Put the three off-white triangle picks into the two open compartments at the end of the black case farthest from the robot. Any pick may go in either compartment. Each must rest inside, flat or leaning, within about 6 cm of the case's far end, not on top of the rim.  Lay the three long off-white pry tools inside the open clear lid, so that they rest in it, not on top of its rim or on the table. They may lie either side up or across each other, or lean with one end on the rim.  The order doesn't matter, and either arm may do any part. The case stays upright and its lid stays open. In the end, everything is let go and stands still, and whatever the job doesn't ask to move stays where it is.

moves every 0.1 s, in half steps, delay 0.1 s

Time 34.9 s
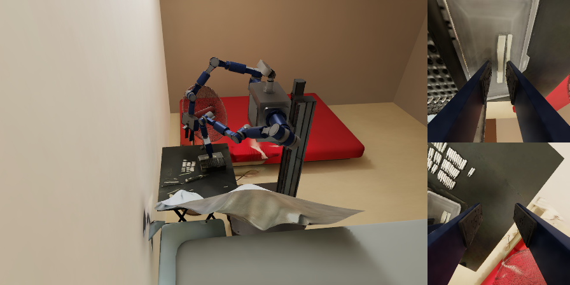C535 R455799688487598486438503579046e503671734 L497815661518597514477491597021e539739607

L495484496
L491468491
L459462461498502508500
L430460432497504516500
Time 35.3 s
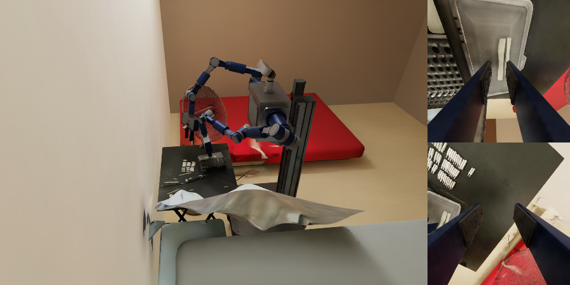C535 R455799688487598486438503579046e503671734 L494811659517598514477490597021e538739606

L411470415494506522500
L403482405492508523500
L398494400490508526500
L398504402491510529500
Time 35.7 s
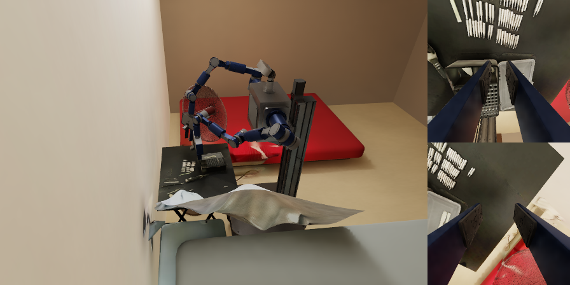C535 R455799688487598486438503579046e503671734 L475805640502600509483491598021e534743598

L400514401490510526500
L399516398488508525500
L399514398488506525500
L400514401490508526500
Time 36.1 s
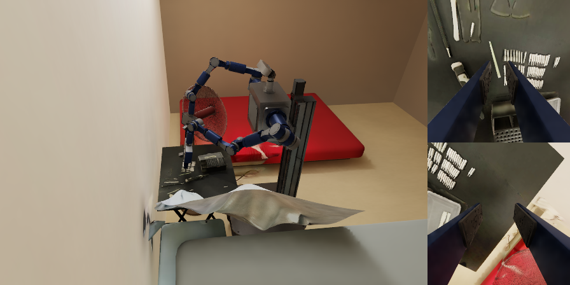C535 R455799688487598486438503579046e503671734 L453808619482598502492496600021e529747587

L411520411491506520500
L422524422493504515500
L448530450496502509500
L474538475497500505500
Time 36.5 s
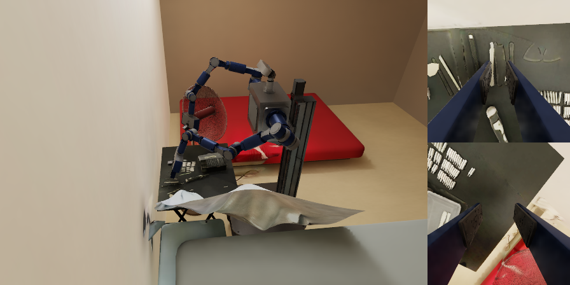C535 R455799688487598486438503579046e503671734 L435813601468595497496502600021e526747577

L489530490
L497518497
L500508500
hold
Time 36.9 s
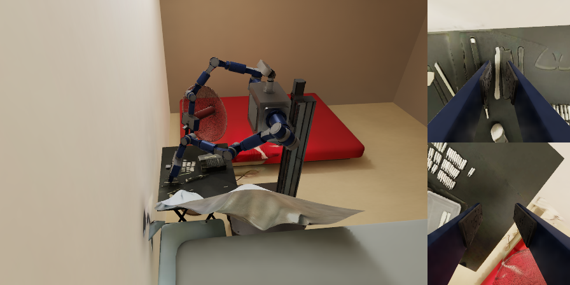C535 R455799688487598486438503579046e503671734 L432817599466594497497502600021e525747576

hold
hold
L503508499
L502516496
L502516496
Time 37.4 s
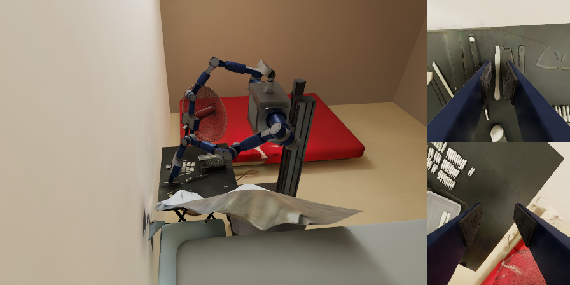C535 R455799688487598486438503579046e503671734 L432819599466594497497502600021e525747576

L501512498
L500508500500500500479
L500504500500500500479
L501504498501500498492
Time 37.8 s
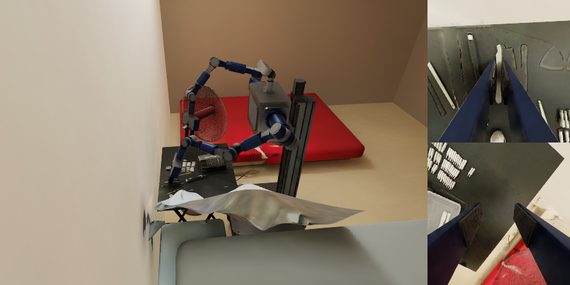C535 R455799688487598486438503579046e503671734 L432820599465594497497502600008e526748576

L503500499500500500492
L503502499500500500492
hold
hold
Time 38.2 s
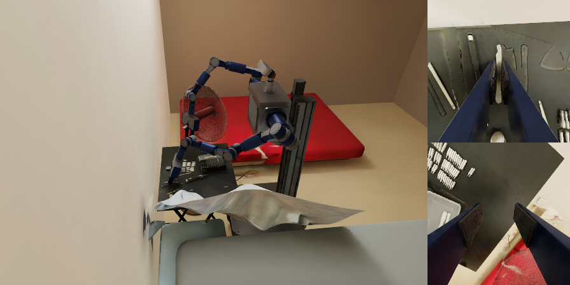C535 R455799688487598486438503579046e503671734 L432820599465594497497502600008e526748576

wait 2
L504486502
L505474504
L531468532501498494492
L556462559504496486492
L576468579507494481492
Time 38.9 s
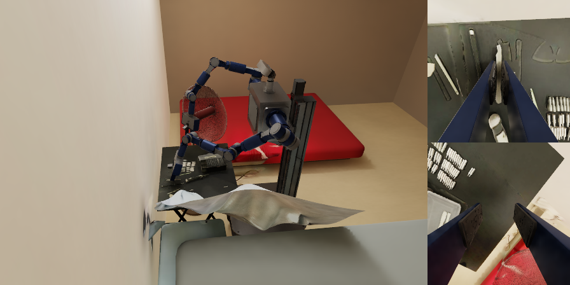C535 R455799688487598486438503579046e503671734 L437815602469595496495502600008e527748578

L587474589507492479492
L590476590506492477492
L591476588506492477492
L590474590506492478492
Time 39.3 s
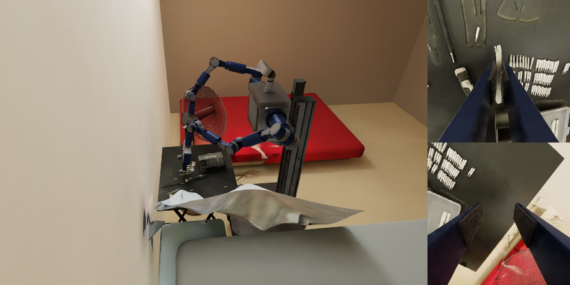C535 R455799688487598486438503579046e503671734 L456810621485599500489498599008e529745589

L593478589504492478492
L594482587501492478492
L595484586499492482492
L592490582500494485492
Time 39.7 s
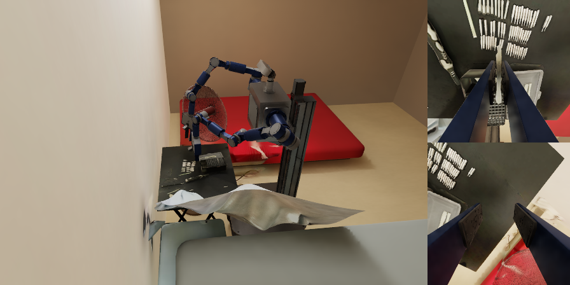C535 R455799688487598486438503579046e503671734 L476805640501600502481499598008e534740600

L587496578501494487492
L564518556500496491492
L541538535
L519532516
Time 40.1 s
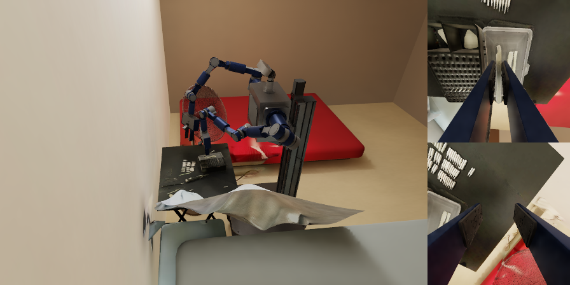C535 R455799688487598486438503579046e503671734 L492807655509600502478500598008e539737608

L506524505
L500512500500500500514
L500504500500500500508
Le491500491
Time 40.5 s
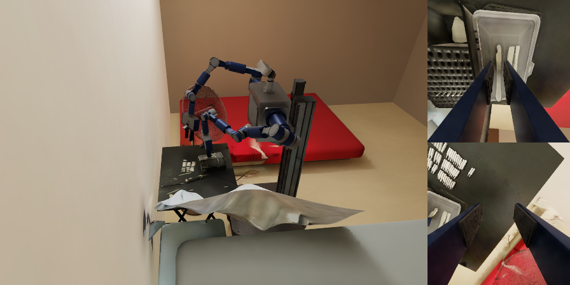C535 R455799688487598486438503579046e503671734 L494811656510599502478500598016e540739609

Le491500491
hold
hold
hold
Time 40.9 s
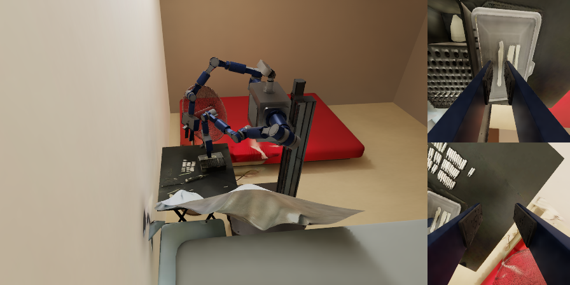C535 R455799688487598486438503579046e503671734 L494812656510599502478501598016e539739608

L493486490
L488474483500498500500
L465478446496492505500
L444482412492488507500
L432490389490484508506
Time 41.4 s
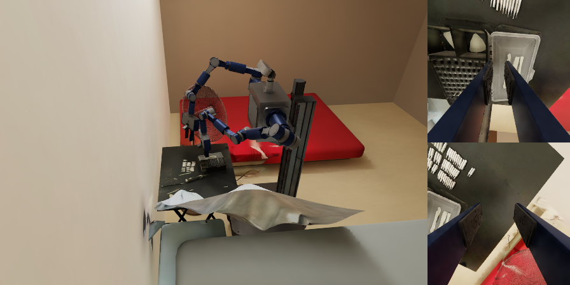C535 R455799688487598486438503579046e503671734 L488807648508600500474502596016e537741604

L427496382489480510506
L424500379487476514506
L424502379489476515500
L424506379489476515505
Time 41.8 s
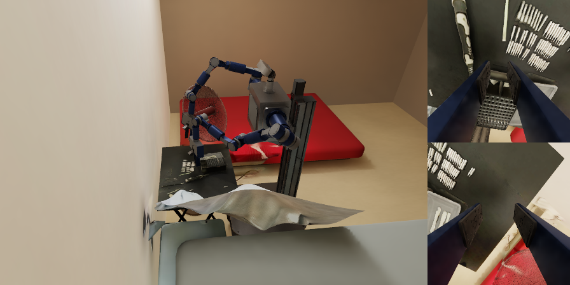C535 R455799688487598486438503579046e503671734 L473807623500600492459507591025e532745594

L424508379488474516505
L425506382490476517506
L425506382490476517500
L426508380490478517505
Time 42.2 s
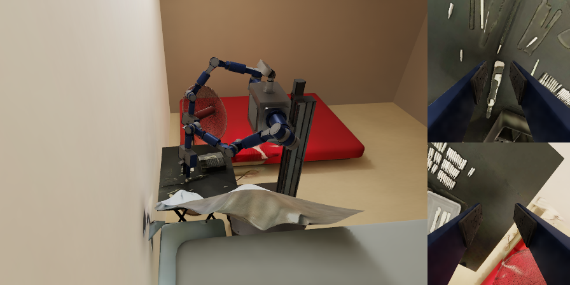C535 R455799688487598486438503579046e503671734 L456808597490598484442507581033e527747582

L426506380492480516500
L432512394493484515500
L439516403494488513500
L460526438497492507500
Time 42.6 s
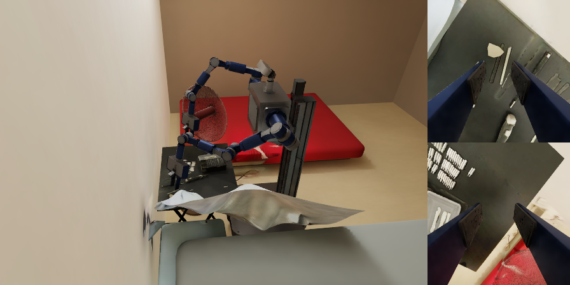C535 R455799688487598486438503579046e503671734 L441811573481595476431504572037e523745572

L480536467
L492528488
L497516497
L500508500
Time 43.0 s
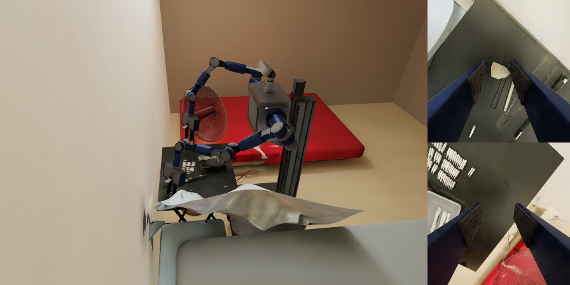C535 R455799688487598486438503579046e503671734 L437817566480595475428503570037e521742569

hold
hold
hold
hold
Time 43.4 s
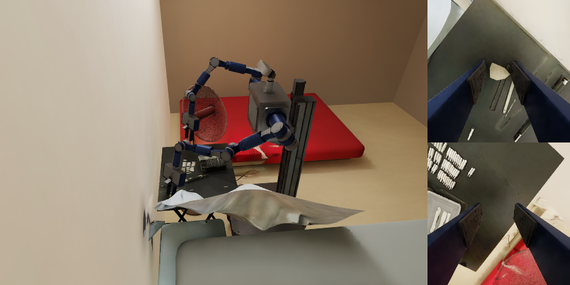C535 R455799688487598486438503579046e503671734 L436818566479595475428503570037e521742569

L497492501502502501500
L497484503503506499500
L497496503501510498500
L495506502501510498500
L497510501
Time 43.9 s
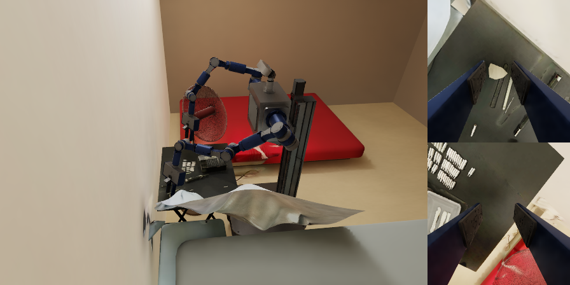C535 R455799688487598486438503579046e503671734 L436816567479595477432503573037e521742568

L500508500
hold
hold
hold
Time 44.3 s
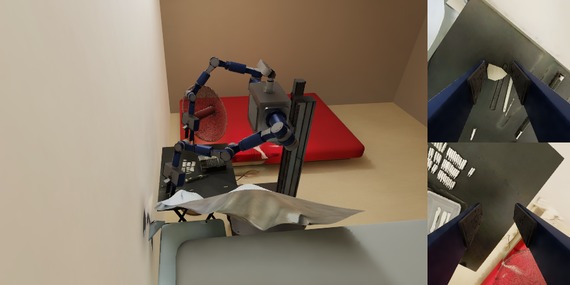C535 R455799688487598486438503579046e503671734 L435817567479595477433503574037e521742568

hold
L500492500
L501486498
L503496497
L503506497
L503510499
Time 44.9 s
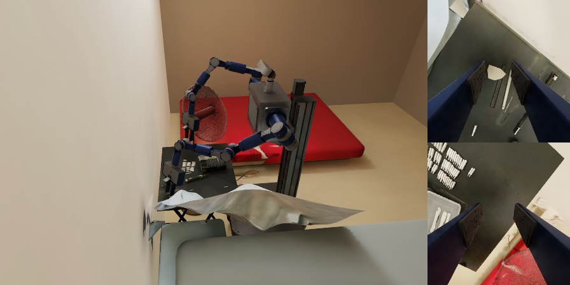C535 R455799688487598486438503579046e503671734 L435815567478595477433502574037e521742568

L500510500
L500506500
hold
hold
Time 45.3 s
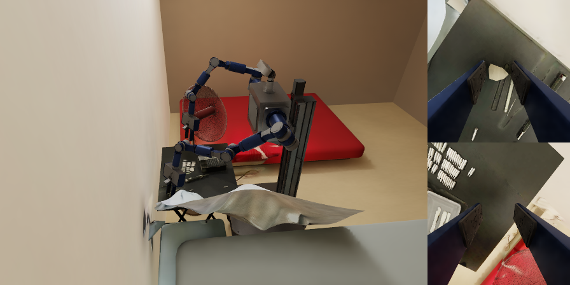C535 R455799688487598486438503579046e503671734 L436817567479595477433503574037e521743568

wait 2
L500490500
L499482502
L500498500
L500516500
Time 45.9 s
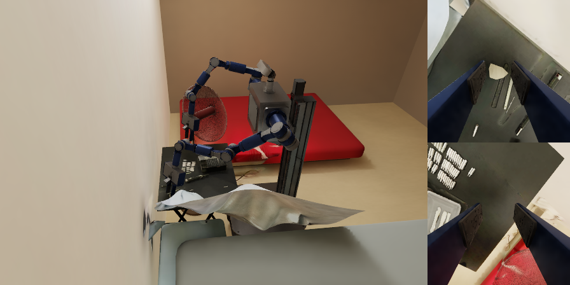C535 R455799688487598486438503579046e503671734 L436816567479595477433503574037e521743568

L500512500
hold
hold
hold
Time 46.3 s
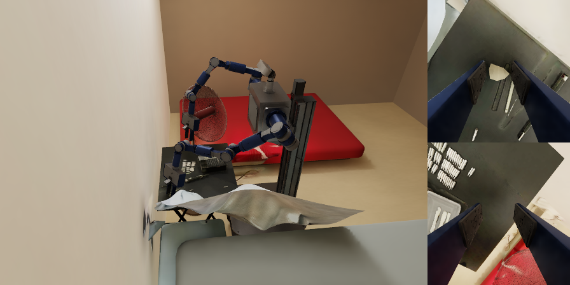C535 R455799688487598486438503579046e503671734 L436818566479595477433503574037e521743568

L500492500
L500484500
L499494502
L499506502
L499508502
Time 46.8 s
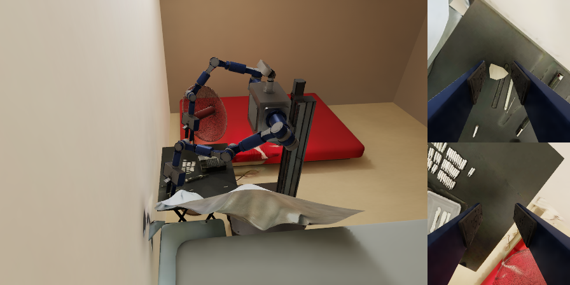C535 R455799688487598486438503579046e503671734 L436816567479595477433503574037e521743568

L500508500
L500504500
hold
hold
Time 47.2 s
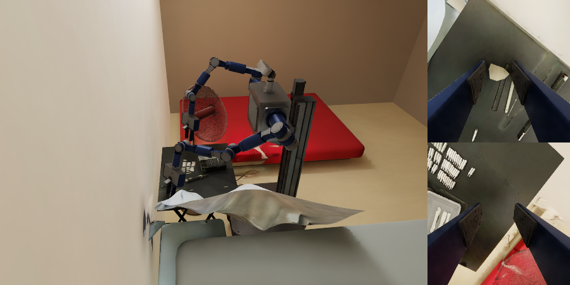C535 R455799688487598486438503579046e503671734 L436818566479595477433503574037e522744567

hold
L500494504501520498500
L500486509501540498500
L504490511503562499500
L505494509503578499500
L506494507501580498500
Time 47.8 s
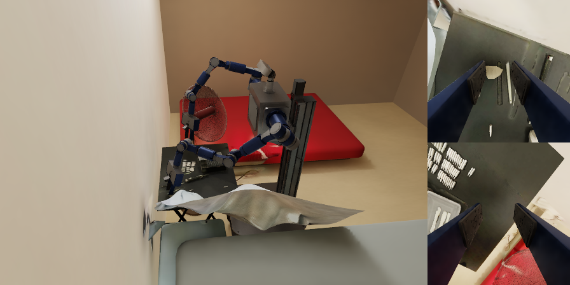C535 R455799688487598486438503579046e503671734 L435814569472595488466502594037e525750562

L506492507501580498500
L503490503503582499500
L504492502503582499500
L502500496504580500500
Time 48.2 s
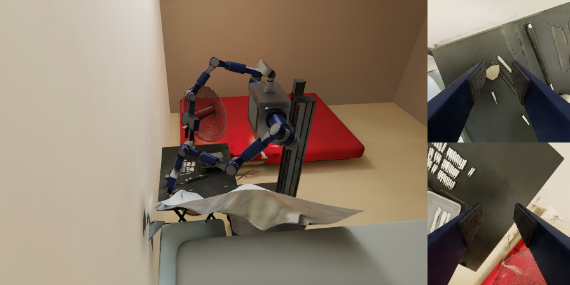C535 R455799688487598486438503579046e503671734 L437813570472596507530501595037e526753551

L502508492504580500500
L502512492504578502500
L500516496504576502500
L498514499503540499500
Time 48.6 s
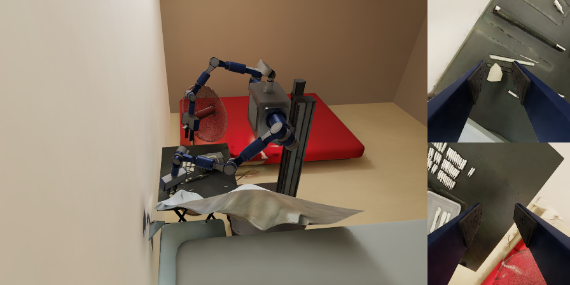C535 R455799688487598486438503579046e503671734 L437816568483595524581500559037e523746543

L496508498
L499506502
hold
hold
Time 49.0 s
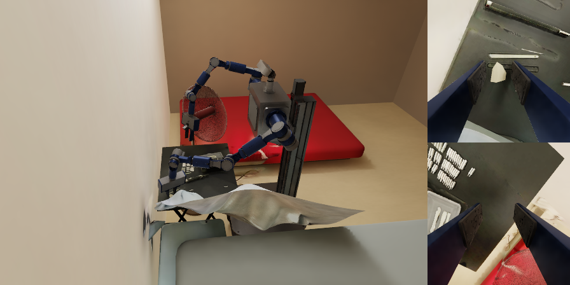C535 R455799688487598486438503579046e503671734 L437817568485595527586499551037e520740544

hold
L501508498496496498500
L500516500495492497500
L500514500
L500512500
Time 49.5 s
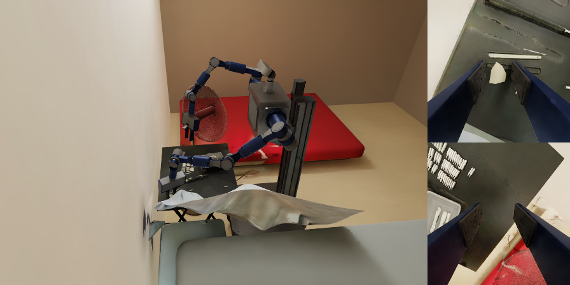C535 R455799688487598486438503579046e503671734 L437819568485596525585499553037e520740545

L498508499500500500495
L498502499500500500495
L500502500500500500492
L502502501500500500492
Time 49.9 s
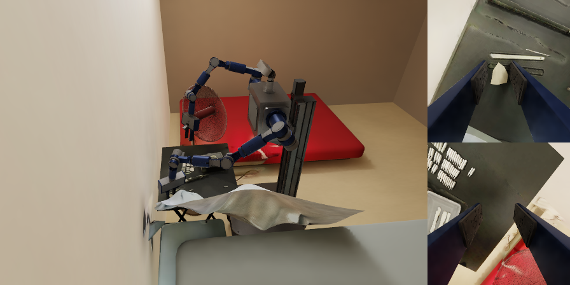C535 R455799688487598486438503579046e503671734 L436819568485596524584500554031e519739546

L502502501500502500492
L503504499500500500492
L501502498500500500492
L503502499498500499495
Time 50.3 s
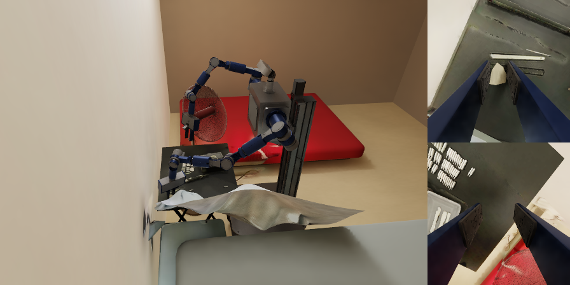C535 R455799688487598486438503579046e503671734 L436819568484596524584500554024e519740545

L502502501498500499495
L502504501500500500506
hold
hold
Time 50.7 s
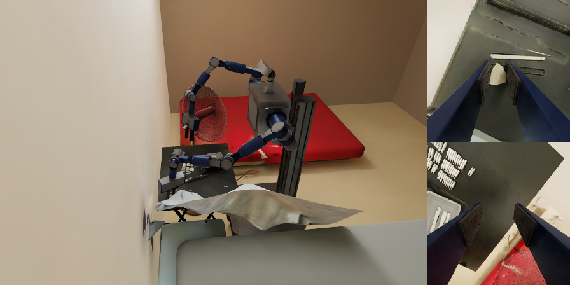C535 R455799688487598486438503579046e503671734 L436819568484596524584501554024e520740545

hold
hold
L502486501501500498508
L504470502
L525458531498494499500
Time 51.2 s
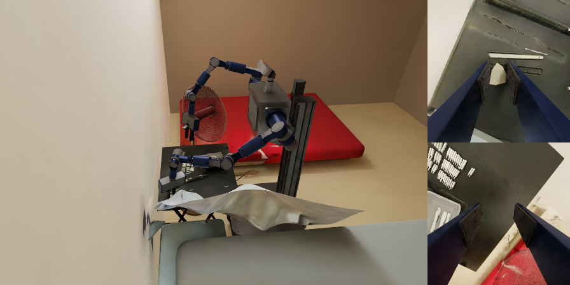C535 R455799688487598486438503579046e503671734 L437818568486596524585499553024e520741545

L547452559497488497500
L570472583498480495500
L581490597496474494500
L587494602494472493500
